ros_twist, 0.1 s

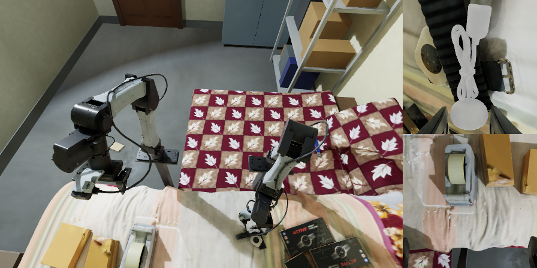R 277 -323 416, 47 1 -88, 1 -100 -1, 98. L 283 241 52, 50 20 -84, -86 2 -51, 34. Camera 448 -17 1025, -55 -5 -84, -9 100 0

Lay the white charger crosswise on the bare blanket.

right_twist: {linear: {x: 0.000, y: 0.000, z: 0.000}, angular: {x: 0.00, y: 0.00, z: 0.00}}
right_gripper: {position: 0.098}
left_twist: {linear: {x: 0.001, y: -0.004, z: 0.001}, angular: {x: 0.00, y: 0.00, z: 0.00}}
left_gripper: {position: 0.015}
